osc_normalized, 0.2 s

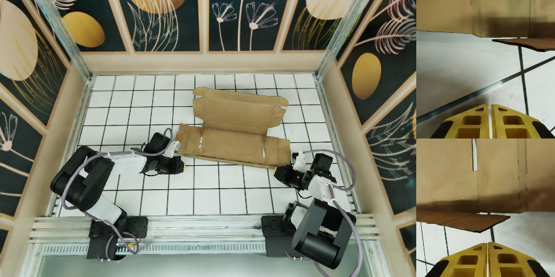R 193 -280 38, 50 49 -71, -15 -76 -64, 0. L 227 93 13, 15 -54 -83, -20 -84 51, 0. Camera -167 -8 963, 49 -1 -87, -1 -100 0

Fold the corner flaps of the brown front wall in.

[0.000, 0.000, 0.000, 0.000, 0.000, 0.000, 1.00, 0.026, 0.001, -0.004, -0.088, 0.003, 0.134, 1.00]
